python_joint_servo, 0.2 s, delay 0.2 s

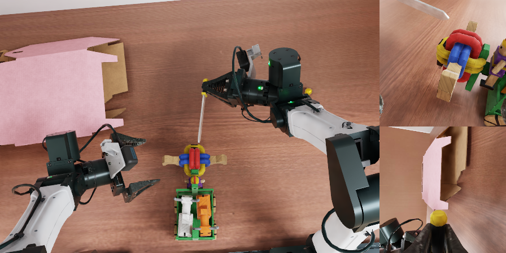R joints 9 105 51 23 -57 56, 395 -37 155, 31 91 -29, 3 -31 -95, 10. L joints 5 77 25 -12 68 57, 235 114 127, 25 -91 -34, -95 -29 8, 95. Camera 38 20 909, 33 -1 -94, -7 -100 -1
right.servo_j([0.153, 1.838, 0.899, 0.404, -0.999, 0.972])
right.gripper.move(0.010)
left.servo_j([0.091, 1.345, 0.442, -0.204, 1.182, 1.003])
left.gripper.move(0.095)

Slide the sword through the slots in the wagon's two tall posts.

right.servo_j([0.199, 1.790, 0.804, 0.542, -1.101, 1.093])
right.gripper.move(0.000)
left.servo_j([0.125, 1.349, 0.406, -0.166, 1.280, 1.077])
left.gripper.move(0.096)
